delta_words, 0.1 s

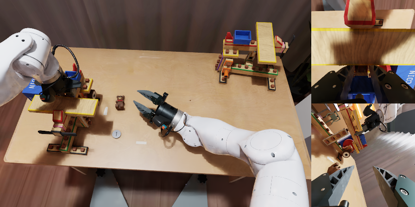R -68 691 394, -86 -14 49, 35 -86 37, 49. L -307 646 377, 1 100 8, -100 0 9, 31. Camera 829, 0 88 47, 100 0 0

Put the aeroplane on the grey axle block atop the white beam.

R right 0 open 1 L left 1 down 1 near 5 tipaway 2 close 31
